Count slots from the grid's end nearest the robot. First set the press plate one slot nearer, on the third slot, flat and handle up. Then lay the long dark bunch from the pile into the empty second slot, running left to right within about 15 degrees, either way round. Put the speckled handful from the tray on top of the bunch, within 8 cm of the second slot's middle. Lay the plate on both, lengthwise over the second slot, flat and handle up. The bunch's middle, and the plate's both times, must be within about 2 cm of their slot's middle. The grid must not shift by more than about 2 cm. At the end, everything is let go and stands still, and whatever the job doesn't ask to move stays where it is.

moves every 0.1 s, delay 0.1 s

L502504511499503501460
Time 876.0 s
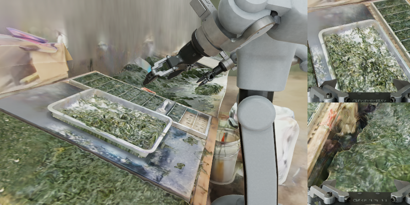C516 R567568594420560505506500600102e702526541 L501529408441558556567498574102e634496362

L503507521498507502460
L506513541496513503460e490479490
L508518554495518504473e482475486
L513523564494521503485
L512523565494521504493
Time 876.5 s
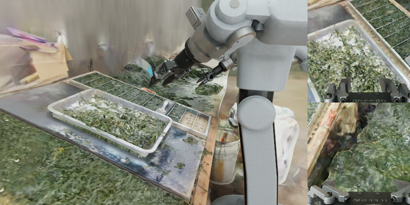C516 R567568594420560505506500600102e702526541 L502533422448558562579505562053e630491359

L513522567495522504500
L513523566495521504500
L512522566494521505500
L513522566494522505500
L512521566494522505500
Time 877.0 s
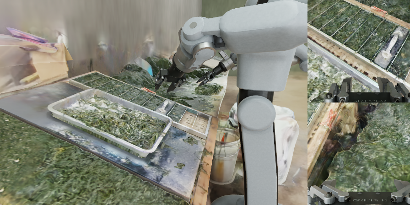C516 R567568594420560505506500600102e702526541 L508546458470563572595519523046e602486352

L512522564494521504500
L512522563494521504500
L511523561494521505500
L508520552495518504500
L507518542496514503500
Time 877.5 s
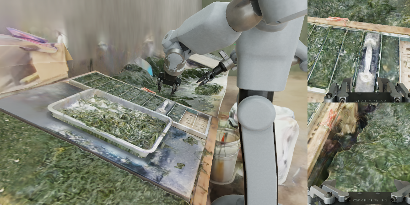C516 R567568594420560505506500600102e702526541 L514557491492569572595528484046e558477358

L503513529497509502500
L503509519498507501500
L500504508499503501500
L499501502
hold
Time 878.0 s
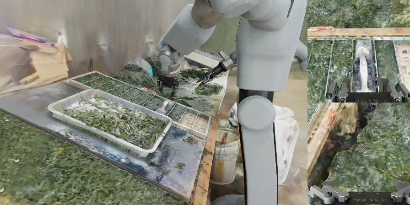C516 R567568594420560505506500600102e702526541 L516561502499571570591529471046e539473369

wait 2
L500508507
L500515513
L501524521
L500530526
L501526522
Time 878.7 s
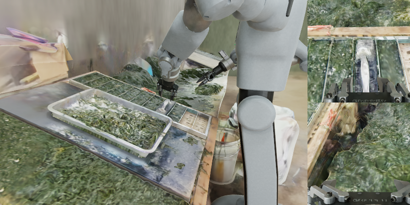C516 R567568594420560505506500600102e702526541 L516568509499571570591530471046e532473375

L499519516
L498512512e484495520
L499509509e487491518
L499505503499500500460
L499502501500500500460
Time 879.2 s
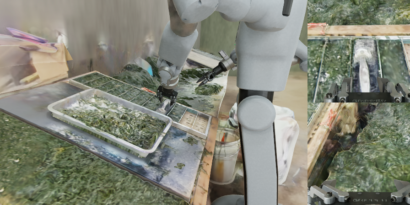C516 R567568594420560505506500600102e702526541 L516576516499571570591530471046e523474386

L499500500500500500465
L500501500500500500483
L500501500500500500483
L499500500500500500483
L502492499
L504484498
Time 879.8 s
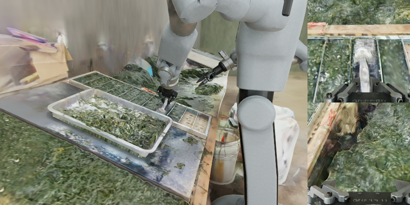C516 R567568594420560505506500600102e702526541 L516576516499572570591529471018e523473386

L519485495
L532490492
L539500491
L535505493
L524509495
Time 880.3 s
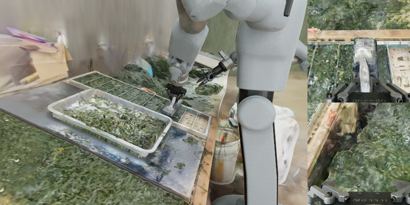C516 R567568594420560505506500600102e702526541 L527573512499572570591530471018e527473381

L513509497e496498504
L504504500e496495505
hold
L499498502
L500498501
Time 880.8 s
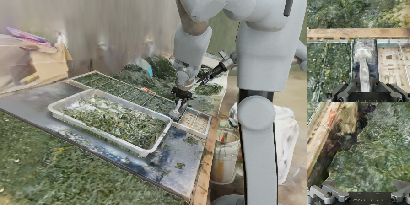C516 R567568594420560505506500600102e702526541 L532576511499572569591529471018e526473382

L500498501
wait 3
L499504501
L497509502
L497512501
L497511500
L498507499500500500523e494495508
L498504499499500500523e495493508
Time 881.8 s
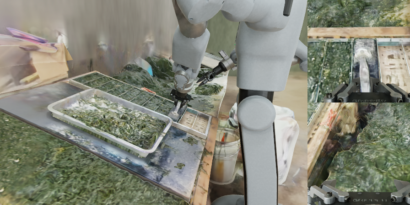C516 R567568594420560505506500600102e702526541 L531579512500571570591529471019e525474384

L498503498499500501519
L499503498499500500506
L501503498
L500503498
L500502499
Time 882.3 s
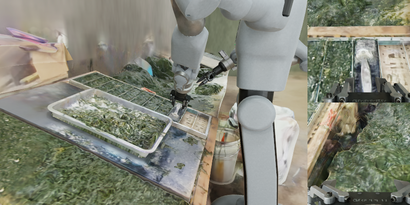C516 R567568594420560505506500600102e702526542 L530580512499571570591529471039e524472385

hold
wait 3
R496502510500500499472 L501492494
R493504520500499498472 L501484489
R486508539500498497479e489506554 L497469478500501501500
R482511552501498496495e483503569 L495460469
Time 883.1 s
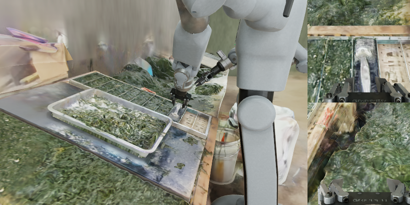C516 R564569599421561503505501600077e700528550 L530576508500572569591529470039e529471380

R479514563502498495500 L482461462501501501500
R477515564500498494500 L475466458501502501500
R477514566500498494500e469486573 L463473454500501501500
R478513566501498495500e469477570 L459478454
R479516567501498494500 L454483452500500502514
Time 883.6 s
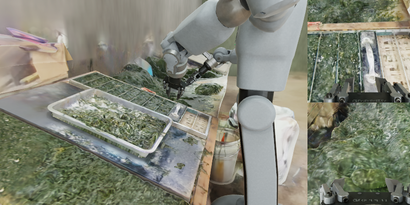C516 R553575628426567500501500600075e687526584 L521560486503573568590528466039e555474359

R479516566500498494500 L455486451500501502514
R479514566501498494500 L454489450500501502509
R480514566501499494500e453468550 L454492449
R483512557500499495500e455474539 L455496447
R488511551501499495500 L455498447500500501500
